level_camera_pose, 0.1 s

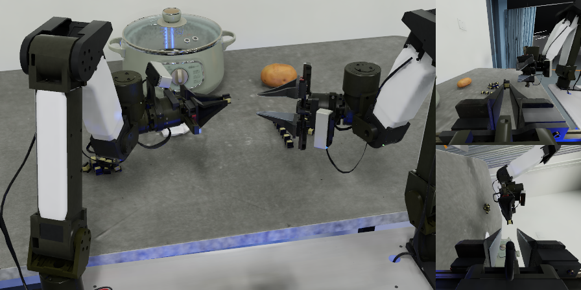R 83 585 1069, -99 1 16, 1 -99 16, 32. L 4 587 1078, 93 -1 38, 38 1 -93, 12. Camera 748, 0 53 85, 100 0 0
R521646517401501516501401516032 L501647519593499538538501407012

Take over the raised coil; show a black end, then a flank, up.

R521647517402499522501400499033 L501647519593500538538501407000
